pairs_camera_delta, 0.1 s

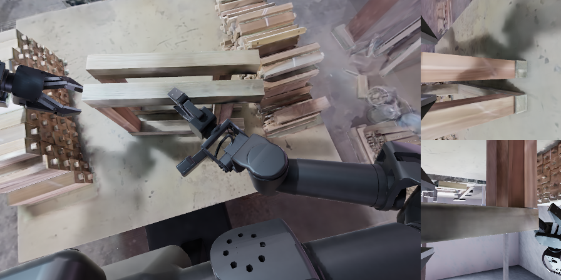R -91 -106 481, -73 -67 16, 1 -25 -97, 66. L -361 -109 499, 70 15 70, -4 -97 25, 60. Camera 725, 1 -25 -97

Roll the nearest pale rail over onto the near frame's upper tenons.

R: position x=+11 y=+10 z=-2 rotation rx=-0.1 ry=+0.1 rz=+0.1 grip=-1 | L: rotation rx=+0.0 ry=-0.1 rz=+0.0 grip=+1
